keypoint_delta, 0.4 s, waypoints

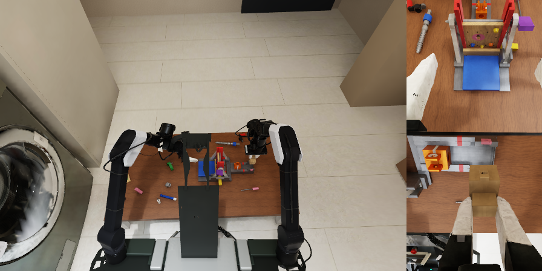R 235 1020 570, -1 100 3, 100 1 3, 22. L -57 960 572, 89 46 1, 1 0 -100, 100. Camera 1455, -2 82 57, 100 2 0

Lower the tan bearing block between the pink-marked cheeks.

R506537503522501500478500498 L500499501500501493500503502
